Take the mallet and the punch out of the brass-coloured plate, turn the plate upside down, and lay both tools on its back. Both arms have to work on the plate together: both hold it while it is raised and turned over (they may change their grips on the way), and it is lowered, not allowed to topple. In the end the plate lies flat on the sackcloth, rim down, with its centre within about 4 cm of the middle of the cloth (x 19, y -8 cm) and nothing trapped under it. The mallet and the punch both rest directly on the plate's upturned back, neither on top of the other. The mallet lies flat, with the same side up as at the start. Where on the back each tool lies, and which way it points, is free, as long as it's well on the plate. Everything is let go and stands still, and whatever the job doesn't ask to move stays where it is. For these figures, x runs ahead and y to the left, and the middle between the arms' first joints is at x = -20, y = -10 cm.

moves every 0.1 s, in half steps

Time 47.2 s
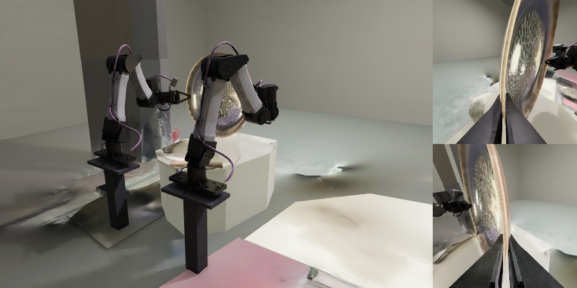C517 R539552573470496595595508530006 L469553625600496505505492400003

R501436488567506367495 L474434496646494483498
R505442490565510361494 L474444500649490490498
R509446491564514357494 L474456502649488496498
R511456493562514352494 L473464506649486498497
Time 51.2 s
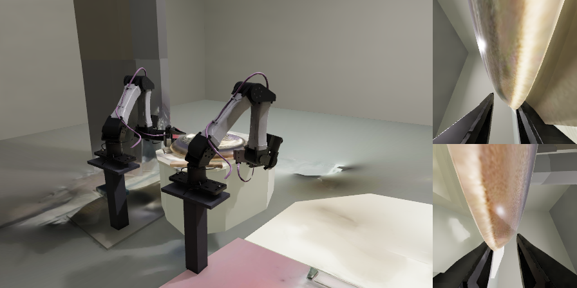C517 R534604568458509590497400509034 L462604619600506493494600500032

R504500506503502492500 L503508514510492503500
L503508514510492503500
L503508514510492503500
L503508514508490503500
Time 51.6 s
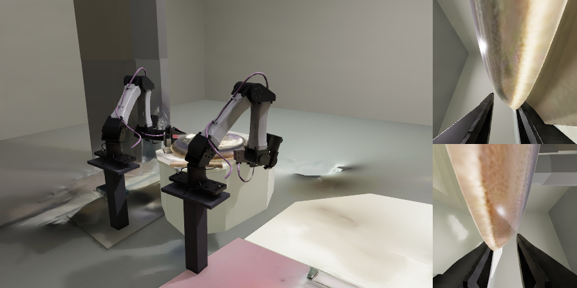C517 R534604568458509590494400508034 L462603618600506493494600501032

L503508514508490505500
L503508514508490505500
L503508514508490505500
L503508514508490505500
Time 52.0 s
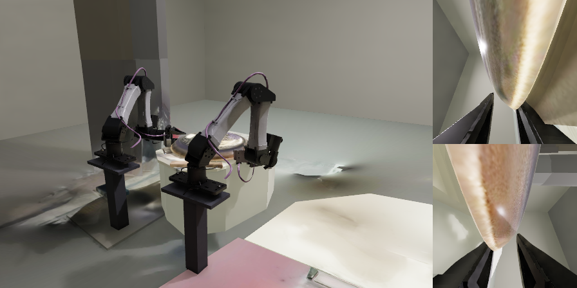C517 R534604568458509591494400507033 L462603618600506492494600501032

R502502500496502506500 L505508516500490506500
R502502502491502513500 L505508518491490507500
R504502502480502524500 L504508520477488512505
R506500504471504538500 L506508523463488517505
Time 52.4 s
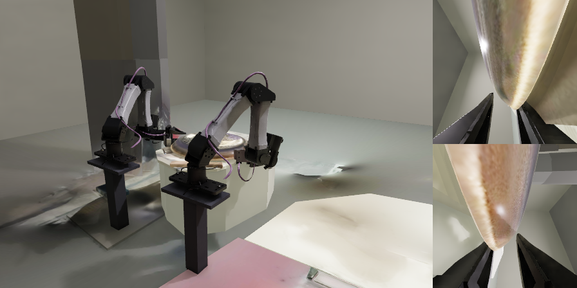C517 R535605569458511590497401511033 L462604619599507492492600497034

R506500504464504545505 L506508523452488520505
R506496502462504549505 L506508521446488520500
R506496496460506555500 L504506522442486521500
R505500490457508561500 L502506522436486525500
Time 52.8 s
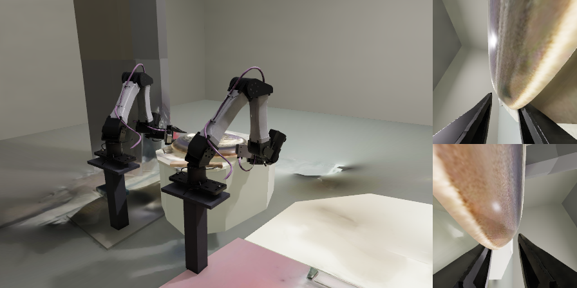C517 R536604571459516590509403522038 L463604620599511492488598482037

R510500479455514563500 L492508527434478527500
R518500469455520563500 L480508530434472529500
R526500456455528561500 L463510533439466529500
R532500446457532557500 L451510536442462527500
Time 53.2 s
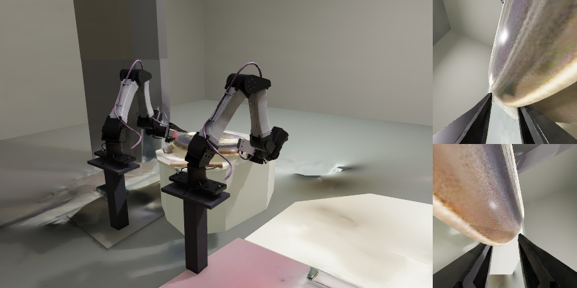C517 R539605571462525589529412537038 L463604623598520495480588458038

R537498441464534553500 L441508537446460526500
R533494442468532548500 L437508537450458522500
R514478453475524540500 L452484524461468517500
R493478459475518540500 L467464511471478512500
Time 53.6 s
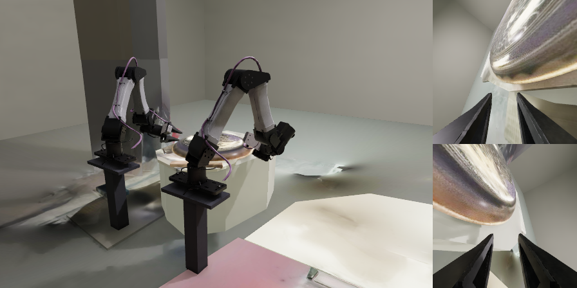C517 R546600567472530591541418540039 L454605629595530508480577439038

R465452457471516540500 L485420487479486512500
R447428454467516539500 L490388471481488515500
R426440446457516541506 L490398451480488523500
R412468441449518542506 L489426439476488528500
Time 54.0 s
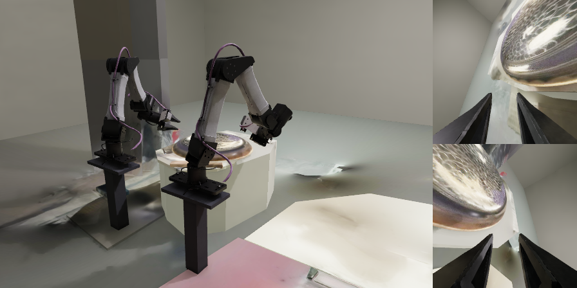C517 R543583564477535591544420542042 L453589628592538514479575438038

R412514443446516546500 L489472435472490528500
R403546436440516549500 L484504426469490534500
R403556432436518547500 L480514422471490538500
R415552435445516542500 L483510432477492532500
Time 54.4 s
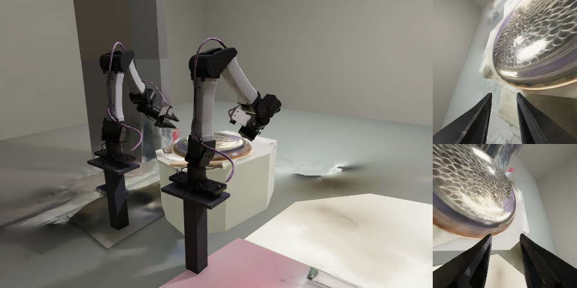C517 R531581560477550583551433554044 L452587619584553513470564430038

R411546433443514536506 L483502434481496533500
R409546431439512531506 L481504432483498537500
R415546433443510532500 L483504438486498531500
R411544429442508527500 L483500434487502535500
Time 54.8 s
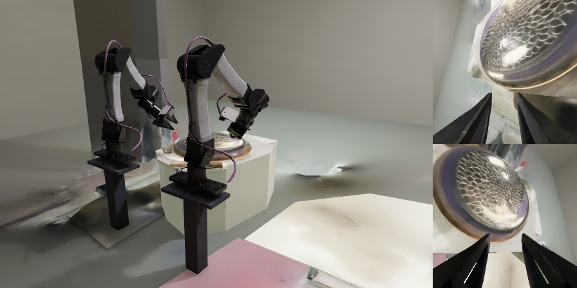C517 R521582557476563574553445565049 L450588612574566510460555427038

R408546422436508525500 L479500432487502539500
R419542429444508524500 L481500438487502533500
R416536425442504518505 L481494440491506535500
R418532421439502513505 L479490440493508538500
